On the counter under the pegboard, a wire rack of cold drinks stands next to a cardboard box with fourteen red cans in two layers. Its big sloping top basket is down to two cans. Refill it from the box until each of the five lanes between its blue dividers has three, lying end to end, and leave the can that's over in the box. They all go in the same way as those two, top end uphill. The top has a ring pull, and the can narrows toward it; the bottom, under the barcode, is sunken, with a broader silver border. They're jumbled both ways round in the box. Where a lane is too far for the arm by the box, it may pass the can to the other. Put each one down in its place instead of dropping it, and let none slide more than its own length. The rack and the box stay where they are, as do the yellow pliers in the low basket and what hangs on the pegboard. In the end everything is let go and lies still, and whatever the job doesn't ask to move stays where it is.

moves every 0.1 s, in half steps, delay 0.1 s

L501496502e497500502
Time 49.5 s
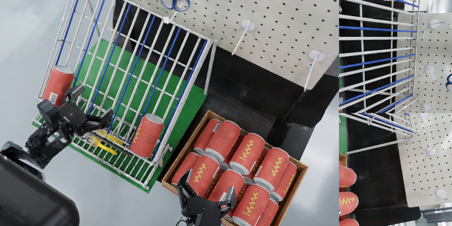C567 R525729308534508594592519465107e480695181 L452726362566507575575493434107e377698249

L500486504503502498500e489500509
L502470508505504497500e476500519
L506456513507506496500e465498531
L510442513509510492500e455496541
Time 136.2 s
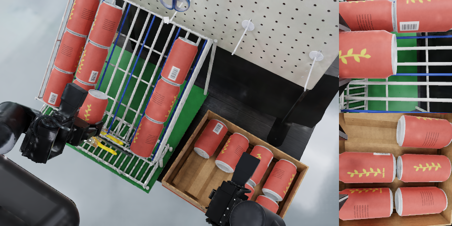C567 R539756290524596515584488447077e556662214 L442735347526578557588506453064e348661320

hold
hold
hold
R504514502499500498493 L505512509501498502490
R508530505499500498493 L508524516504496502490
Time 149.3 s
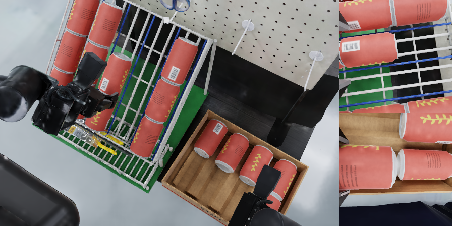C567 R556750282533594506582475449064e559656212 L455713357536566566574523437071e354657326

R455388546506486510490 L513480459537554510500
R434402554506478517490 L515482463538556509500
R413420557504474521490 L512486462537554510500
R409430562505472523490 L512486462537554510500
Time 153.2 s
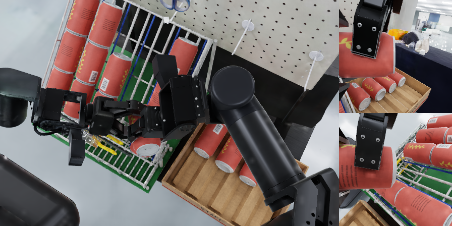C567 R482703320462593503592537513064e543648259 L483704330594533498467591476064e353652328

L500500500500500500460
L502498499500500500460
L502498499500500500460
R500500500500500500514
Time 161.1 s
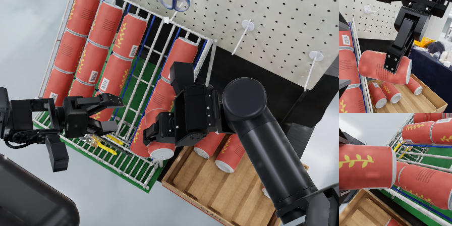C567 R488706320465594504594534508063e546648256 L470696330592534517472591470071e341643322

R458474504501488506490 L496506486511516507500
R482486501499494503490 L497504495505506504500
R492492502 L498502504
L498504504
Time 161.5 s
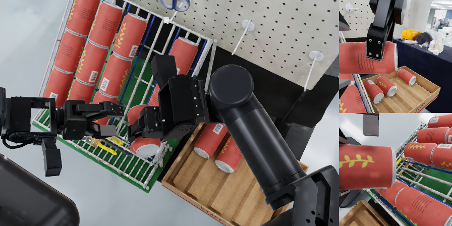C567 R482703320463593502592537513063e543646260 L469697328592536513467592477071e340642321

L497502502
L497502502
L497502502
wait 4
L516510504502500499518
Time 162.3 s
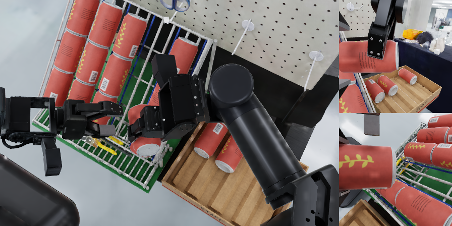C567 R482703320463593502592537513063e543646260 L469697329592536513467592477073e342643323

L535518507502500499518
L554526507502502499513
L563530508
L555524506
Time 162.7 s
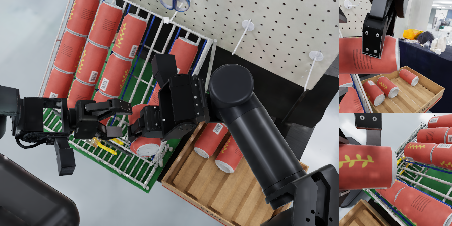C567 R482703320463593502592537513063e543646260 L478702331592536513467592478088e348647326

L542516503
L522508501
L509502499
hold
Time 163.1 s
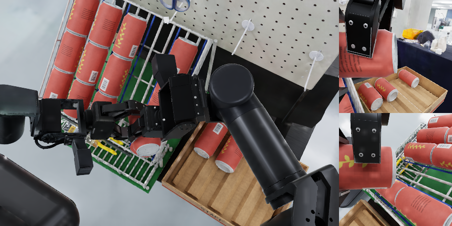C567 R482703320463593502592537513063e543646260 L483704331592536513467592478088e353651329

hold
L503502501500500500460
L505502501500500500460
L504502502500500500460
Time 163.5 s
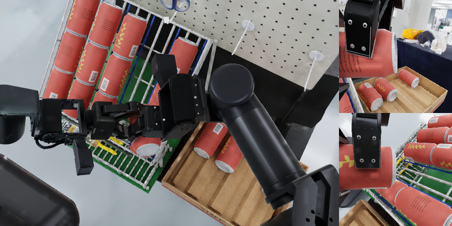C567 R483703320463593502592537513063e543646260 L484704331592536513467592479063e354652329

L503502501500500500460
L500502500500500500460
L500500500500500500460
R499500498501500502515
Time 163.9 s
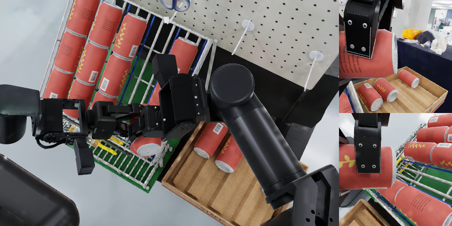C567 R483703320463593502592537513063e543646260 L484704331592536513468592479063e354652329

R499500498501500502515 L500502500
R499500498500500500514
R504506500499502498505
R511490498 L502496499
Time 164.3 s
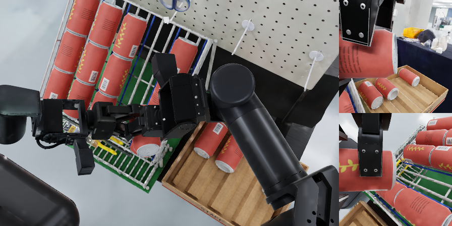C567 R482702320462592502592538513077e544645259 L483705331592537513467592478063e354652329

R515474498 L500496500
R535444500 L497500499491494496490
R548426499502502496500 L492504498480490494490
R583450506508514493500 L480514498461478489490
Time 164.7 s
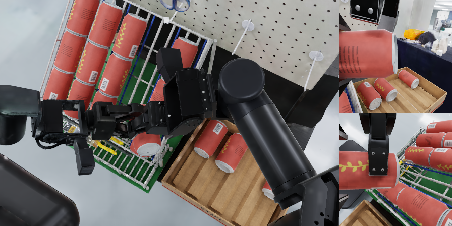C567 R489691320462593504592537512077e548640255 L483705331593534515472590466063e353653327

R605482504512524493500e548476440 L469520500448470484490
R604528502509530492500e546504433 L462526499442464486490
R593556502507532489500 L461528498440460485490
R575582497503530489500 L462528495441456487490
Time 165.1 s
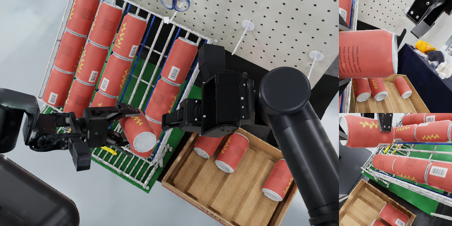C567 R507695322470594516595531497077e554639247 L477709332591532525494572431063e350655324

R571590494503530489500 L461530493442454489490
R565594496501530490500 L462528495444452489490
R563596497501530490500 L462528495446450493490
R561598496501530490500 L462526495449448496490
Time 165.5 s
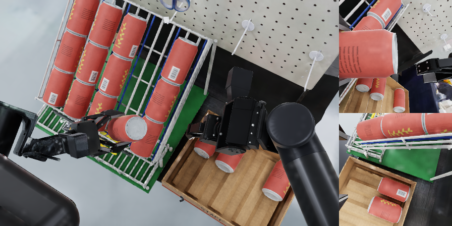C567 R522714322483596524595523477077e556647238 L468716332581540542528538412063e347658321

R560598494500530488500 L465524493451446500490
R558600495500528488500 L468522494454442505490
R555600495500528488500 L470522493457442510490
R548602494499524491500 L477526497461444512490
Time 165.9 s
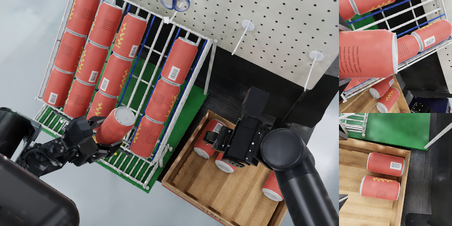C567 R536735323498596528589514456077e555655235 L459723331553563556567509427063e350664319

R538602498499520494500 L481530504463446513490
R529592501499516494500 L494542518472458508490
R523584503497512495500e470540516 L504552530480468505490
R511562503499506498500e474532516 L507550531489482505490
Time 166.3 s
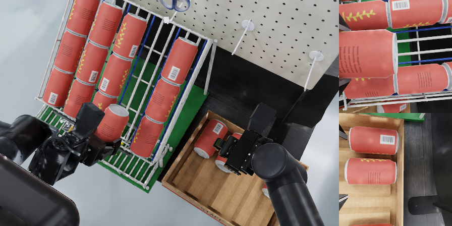C567 R542751325505596528585511448077e552661236 L457731334533576555584502446063e356670319

R504544502 L512536528497494502490
R503520501 L509518515
R502508499 L504504507
R501504497
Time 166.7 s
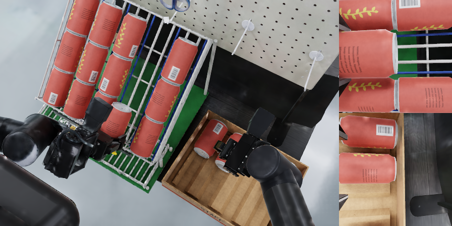C567 R542756325505596528584511447077e549664238 L458735337531578555586502449063e359673319

R501504497
R501504497
R501504497
R501504497
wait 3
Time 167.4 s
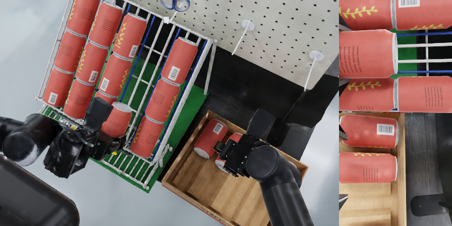C567 R542756325505596528584511447077e548665239 L459735337531578555586502448063e360673319

hold
R502524503499500503493 L506520510
R503548510500502504493 L511540522
R503568512499502503494 L515552528
R500574516 L518556529
R500560512 L513544522
